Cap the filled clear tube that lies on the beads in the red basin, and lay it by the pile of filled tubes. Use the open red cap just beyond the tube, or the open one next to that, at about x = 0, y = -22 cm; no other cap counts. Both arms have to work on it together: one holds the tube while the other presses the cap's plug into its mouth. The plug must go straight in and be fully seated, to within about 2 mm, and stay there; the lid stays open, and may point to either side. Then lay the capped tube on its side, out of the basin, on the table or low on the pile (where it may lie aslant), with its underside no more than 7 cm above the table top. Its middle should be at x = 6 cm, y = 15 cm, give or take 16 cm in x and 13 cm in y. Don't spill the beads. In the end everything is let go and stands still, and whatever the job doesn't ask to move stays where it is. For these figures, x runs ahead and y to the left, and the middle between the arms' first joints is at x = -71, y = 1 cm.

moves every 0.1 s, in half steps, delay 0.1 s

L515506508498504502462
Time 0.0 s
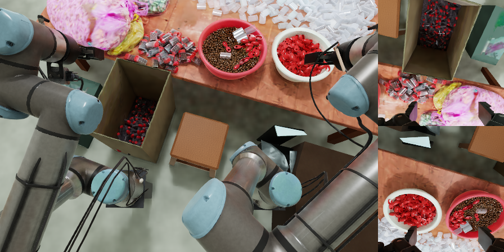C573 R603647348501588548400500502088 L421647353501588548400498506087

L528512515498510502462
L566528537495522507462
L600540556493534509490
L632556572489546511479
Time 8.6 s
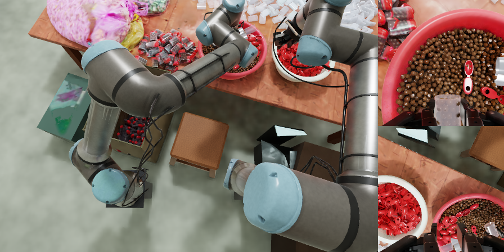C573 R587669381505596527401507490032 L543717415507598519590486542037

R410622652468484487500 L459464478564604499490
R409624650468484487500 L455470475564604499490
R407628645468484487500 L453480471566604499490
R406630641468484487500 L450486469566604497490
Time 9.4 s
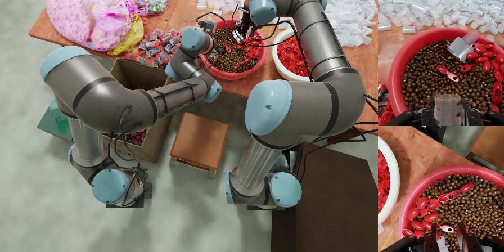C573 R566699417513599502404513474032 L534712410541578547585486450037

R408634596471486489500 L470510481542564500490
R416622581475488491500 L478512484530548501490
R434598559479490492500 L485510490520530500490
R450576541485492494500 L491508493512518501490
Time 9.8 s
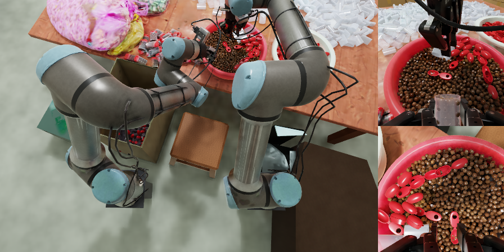C573 R555715429518598491406514468032 L530713407555569547567497426037

R469550525490496497500 L494506497506510499490
R481530514494498499500 L496504498
R491516507 L496504498
R494508503 L498504498
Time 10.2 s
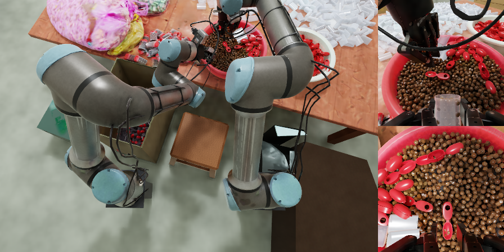C573 R550722433520597486407514465032 L529714407558567546562500422037

R496506500
R498504500
hold
hold
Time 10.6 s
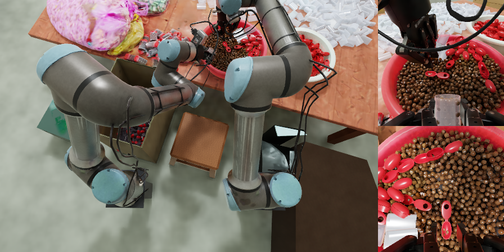C573 R549723434520597486407513465032 L529714407559567546562500421037

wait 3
R505508487502498498500
R509516473504498496500
R515534466506496495500
R518546462507496493500
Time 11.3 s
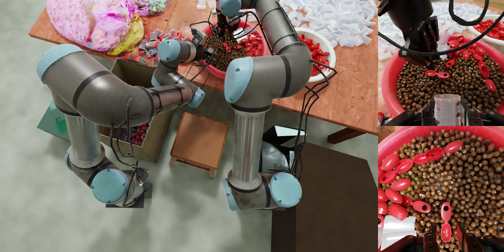C573 R550724432520597486408514464032 L529714407558567546562500422037

R517552468508496495500
R516552476506498495500
R512544485
R511536491
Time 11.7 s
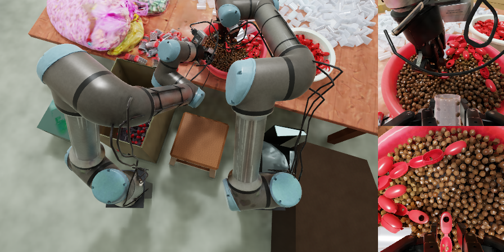C573 R552731428523597488409517463032 L529714407558567546562500422037

R510526495
R508518497
R506510497
R504506500
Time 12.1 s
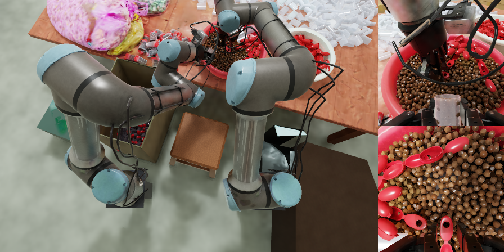C573 R553734427523597489409518463032 L529714407558567546562500422037

hold
hold
hold
hold
R500500500500500500468
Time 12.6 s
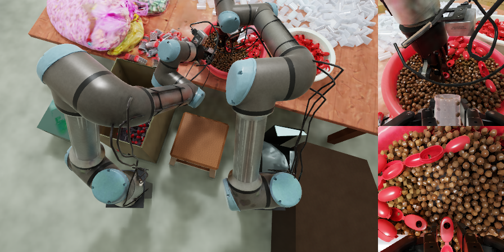C573 R553735427523597489409518463032 L529714407558567546562500422037

R500500500500500500468
R500500500500500500468
hold
R500500500500500500483
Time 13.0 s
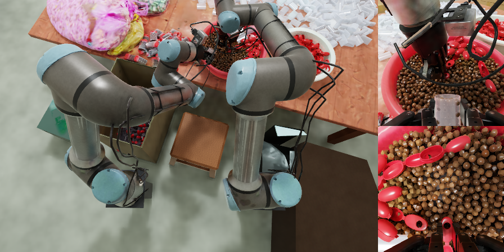C573 R553735427523597489409518463017 L529714407559567546562500422037

R500500500500500500484
R500500500500500500484
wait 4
R500486500
R500470500
R502432500496492517490 L511496505502500498490
R504394502493486531490 L523492510504500496490
R508360503489478549490 L555480522509500491490
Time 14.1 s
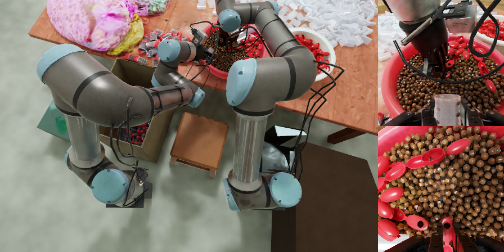C573 R553732427522597489409516462017 L529714407559566546562500421037

R514340503484472562490 L584474533512498485490
R523330504483468570490 L609466545516498480490
R529326505483468572490 L626460551518500476490
R533340507485470568490 L634458554519500474490
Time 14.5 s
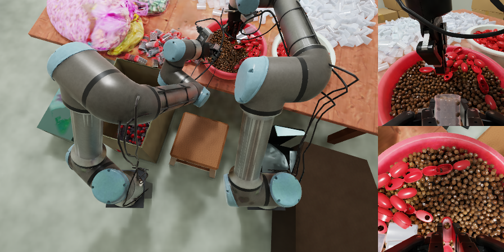C573 R555715428500599483412492453017 L538711410562561549562500422037

R535356506486474562490 L636458554519500474490
R531392505489480547490 L626462549518500476490
R524422503492484535490 L613466544516500478490
R516450502494490523490 L588474535512500485490
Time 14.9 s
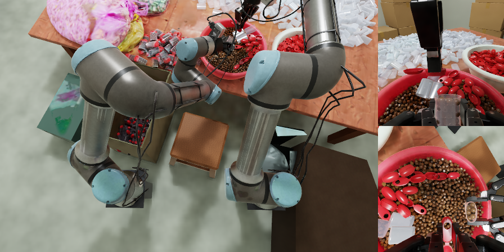C573 R559698428477594476423468445017 L554705417568550554562500422037

R510470501497494514490 L567482527511500487490
R504484502499498508490 L544490517507500493490
R502492500 L527496509
L515500504
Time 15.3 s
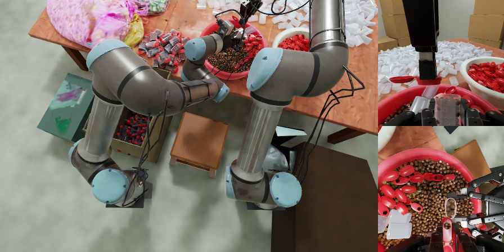C573 R561693429471592474428461443017 L563702421571543556562500422037

L508502501
L504504502
L502504500
hold
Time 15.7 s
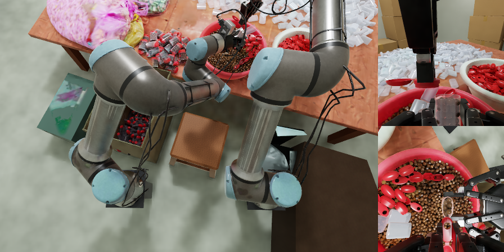C573 R561693429470592474428460443017 L564702421571542556562500422037

hold
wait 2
R505500493
R510500485
R519504470
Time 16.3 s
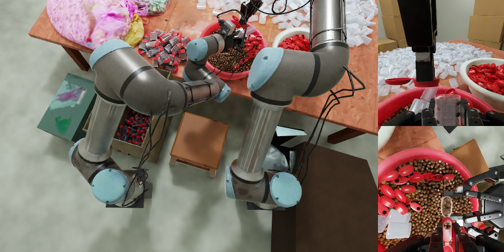C573 R561693428470592474428460443017 L564702421571542556562501422037

R526504457
R522508459500502500490
R516512464
R512510477
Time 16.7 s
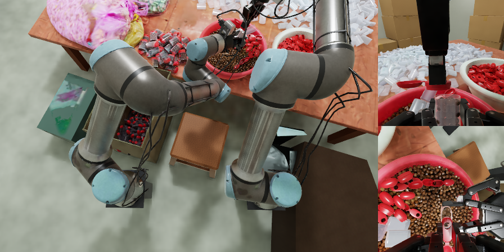C573 R563694424470592474428460443017 L564702421571542556562501422037

R506506485
R503504492
R502500496
hold
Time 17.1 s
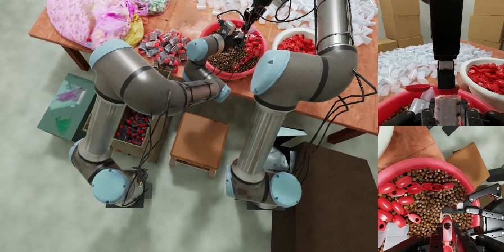C573 R564695422470592473428460444017 L564702421571542556562501422037

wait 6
R500504500
R500506498
R498508498
R498510498
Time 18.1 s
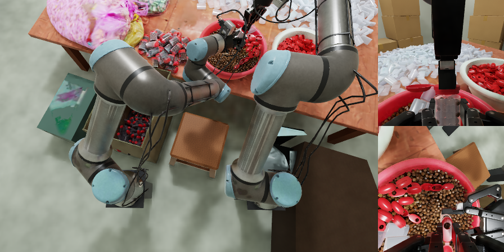C573 R564695422470592474428460444017 L564702421571542556562501422037

R498508498
R498508498
R498508498
R496508496
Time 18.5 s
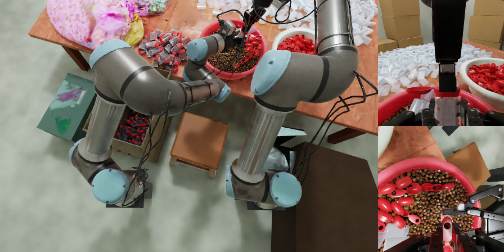C573 R564696422470592474428460444017 L564702421571542556562500422037

R496508496
R496508496
R496508496
R496510496
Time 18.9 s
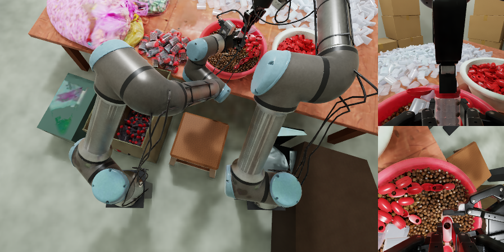C573 R564697422470592474427461443017 L564703421571543556562500422037

R494510497
R494512497
R494512497
R494510497
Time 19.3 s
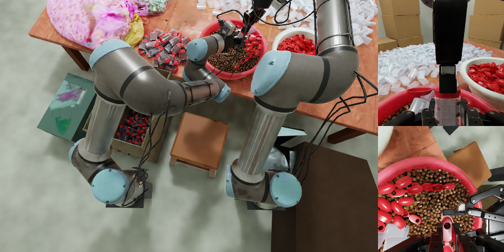C573 R564697422470592475427461443017 L564703421571543556562500422037

R496510496 L502496500
R496506496 L502496500
R496504496 L502496500
R496504496 L502496500
R496504496 L502494500
R496504496 L502496500
R496506496 L502496500
R496506496 L502496500
R496506496 L502496500
R496506496 L502496500
R496506496 L502496500
R496506496 L502496500
R496506496 L502496500
R496506496 L502496500
R496506496 L502496500
R496506496 L502496500
R498504498
R498500498
R500496500
R500494500
R500496502 L498506500
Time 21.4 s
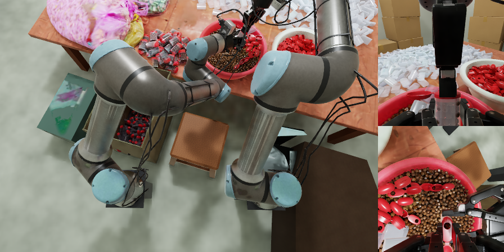C573 R564697421470592474427461444017 L564701421571542557562501422037

L498508500
R498504500 L498508500
R498506500 L498508500
R496510498 L498506500
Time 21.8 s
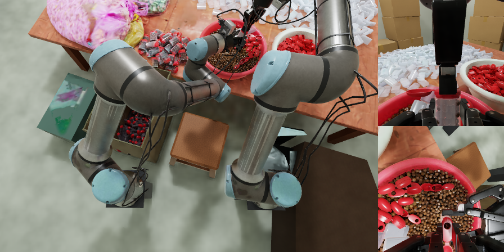C573 R564696422470592474427461444017 L564702421571542557562501422037

R496510498 L498504500
R496510498 L500504500
R496510498
R496510498
R496510496
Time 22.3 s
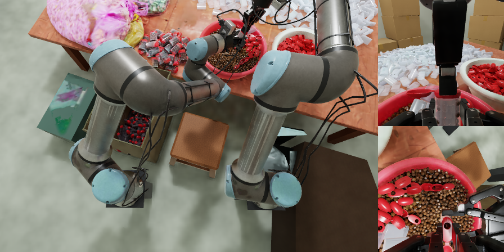C573 R564697421470592474427461444017 L564702421571542556562500422037

R496508498
R496506496
R496506498
R496506496 L500496500
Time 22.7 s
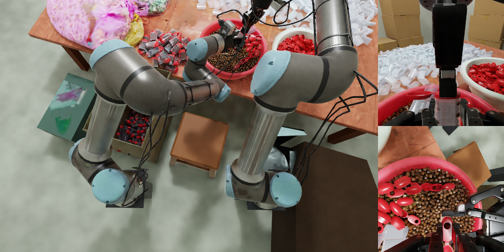C573 R563698421470592474427460444017 L564703421571543556562500422037

R496504496 L500494500
R496504496 L500494500
R498502496 L502492500
R498500498 L502492500
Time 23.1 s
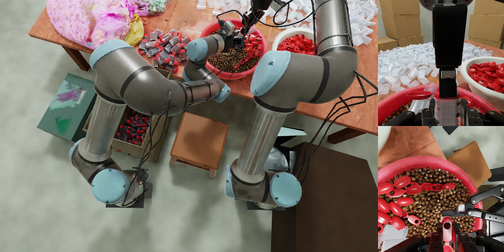C573 R563698421470592474427461444017 L564703421571543556562500422037

R498498498 L502492500
L502492500
L502492500
L502492500
L502492500
L502492500
L502494500
L502494500
L502494500
L502494500
L502494500
L502494500
L502494500
L502494500
R498498498498500502520 L502494500
R498498498498500502520 L502494500
R498500498498500502520 L502494500
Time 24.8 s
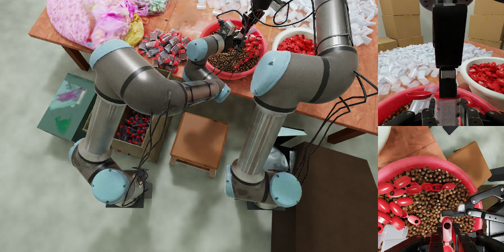C573 R563698421470592474427461444017 L564703421571543556562500422037

R498500498500500500520 L502494500
R502500500500500500510 L500494500
L500494500
L500496500
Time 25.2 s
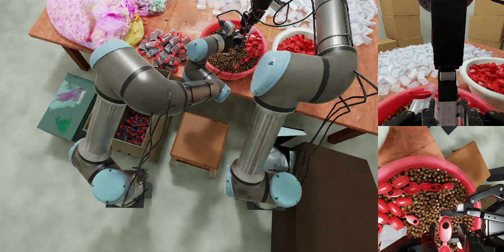C573 R563698421470592474428460444036 L564703421571542556562501422037

hold
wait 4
R508476503
R519454506
R550428481506500495500
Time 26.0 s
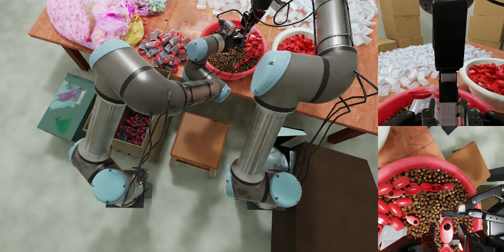C573 R563698421470592474428460444036 L564702421571542556562501422037

R580410453509500489500
R604418415518500480500 L482498502
R618428383527500469500 L464494502
R624452364532500462500 L417490517493502509490
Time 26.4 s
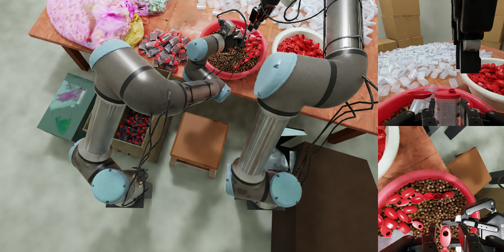C573 R572689416473594477426465443036 L564702421571542556562500422037

R625468352536500458500 L377486531490504517490
R614482361534500460500 L345492557478508535490
R601490373530500465500 L325498579469512550490
R578496399525500471500 L320512602462514562490
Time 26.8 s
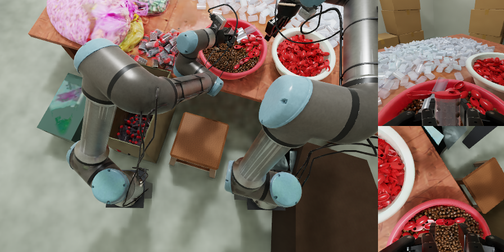C573 R587684400489599490422485439036 L551701425569550553561501421037

R558498423518500478500 L322520619459516569490
R537498452513500487500 L329540631455518573490
R521498472507500491500 L338554638456518575490
R511498487504500496500 L352582638454518575490
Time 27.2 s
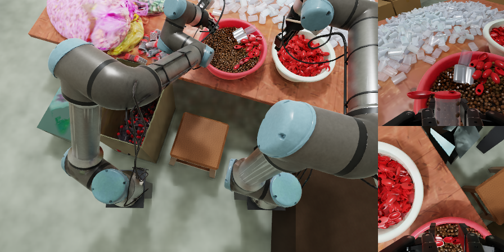C573 R594684390499600498421498438036 L531704439554574539555504417037

R505498493 L364604637454520577490
L383632627454520577490
L400654615452520577490
L421664591455518571490
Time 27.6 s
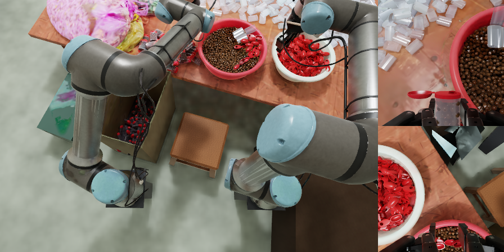C573 R595683388500600499421500438036 L515715456529594520547505412037

L441666569459516567490
L458648543469512550490
L472630525479508532490
L485606512488506519490
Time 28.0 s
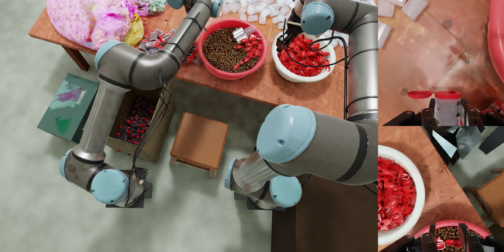C573 R596683388500600500421500438036 L507734466503600503540501408037

L491586507495504511490
L494566505
L498552502
L498538500
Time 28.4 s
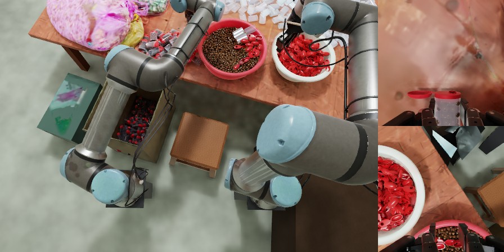C573 R596683388500600500421500438036 L506745468497600499538501408037

L500530498
L500522498
L500516498
L500512498
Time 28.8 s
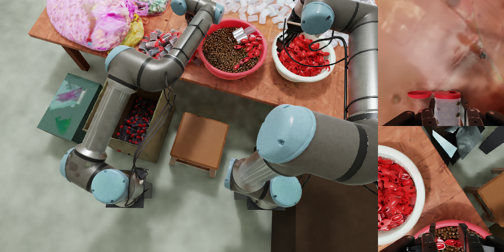C573 R596683388500600500421500438036 L506748468497600500538501408037

L500510498
L500508498
L500504500
hold
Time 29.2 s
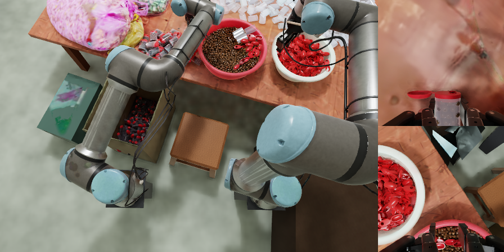C573 R596683388500600500421500438036 L506749467496600499538501408037

hold
hold
L500496502
hold
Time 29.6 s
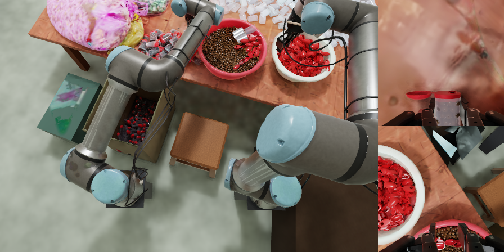C573 R596683388500600499421500438036 L506749467496600499538501408037

hold
L500498500500498500517
L500500500500498500517
L498500500500498500517
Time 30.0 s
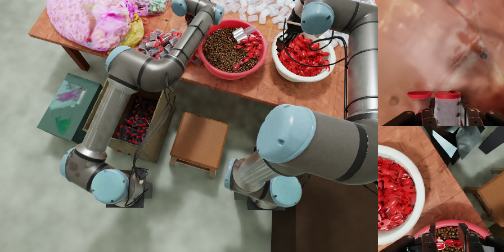C573 R595683388500600499421500438036 L506749468496600499538501408037

L498500500500500500517
L498500500500500500512
hold
hold
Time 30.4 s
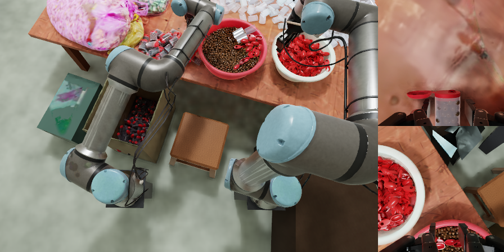C573 R595683388500600499421500438036 L506749468496600499538501408054

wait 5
L500472496
L499448494
L493406473503500488500
L489372453508500479500
L483366437509500473500
L478370428511500471500
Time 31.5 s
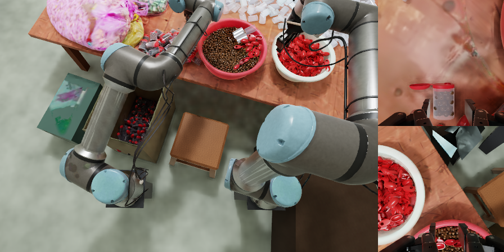C573 R595683388500600499421500438036 L505740465500600500538500408054

L481398434509500475500
L484424443508500481500
L488452463505500487500
L493472477503500494500
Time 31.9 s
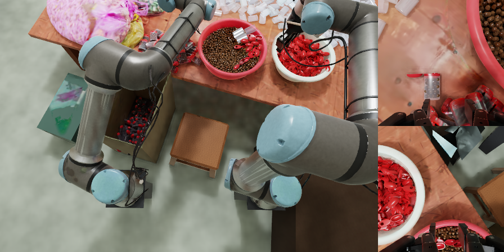C573 R595683388500600499421500438036 L503727457511599504538500408054

L497486488
L499494494
L500496498
hold
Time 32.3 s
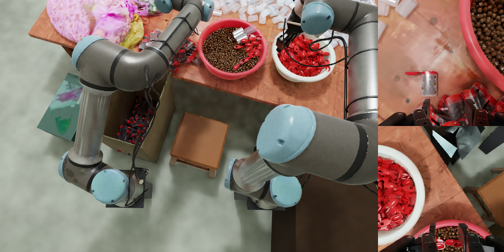C573 R595683388500600499421500438036 L502724455512599505538500408054

hold
hold
hold
hold
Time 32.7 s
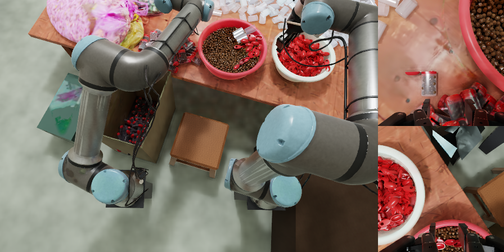C573 R595683388500600499421500438036 L502724455513599505538500408054

hold
hold
hold
hold
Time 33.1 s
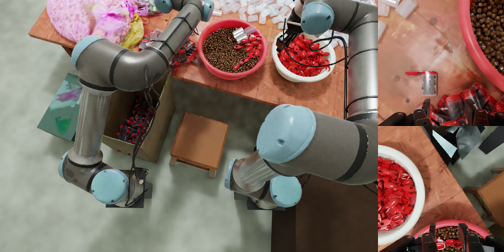C573 R595683388500600499421500438036 L502724455513599505538500408054

hold
hold
hold
hold
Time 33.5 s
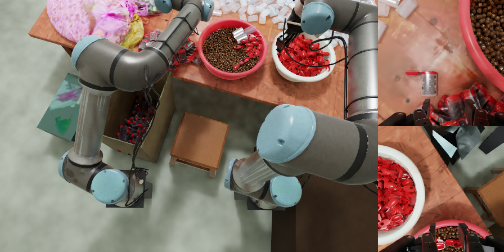C573 R595683388500600499421500438036 L502724455513599505538500408054

done
